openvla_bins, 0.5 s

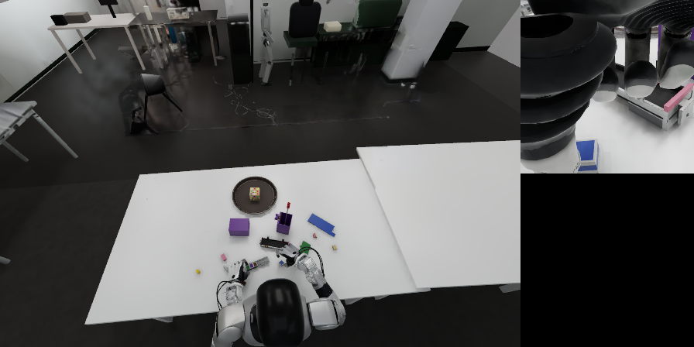R 104 408 986, -21 74 64, 58 62 -53, 38, tips -9 -76 133, -9 -127 132, 4 -79 86, 19 -84 84, 33 -87 74. L -59 442 990, 52 25 82, -37 -80 48, 18, tips -10 81 133, -13 112 133, -1 79 85, 14 83 83, 28 83 77. Camera 1062, -2 -64 -77

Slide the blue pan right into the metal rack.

128 128 129 128 128 128 127 128 128 128 128 128 128 128 128 128 128 128 128 128 128 128 128 128 128 129 126 129 0 128 128 128 128 128 128 128 128 128 128 128 128 128 128 128
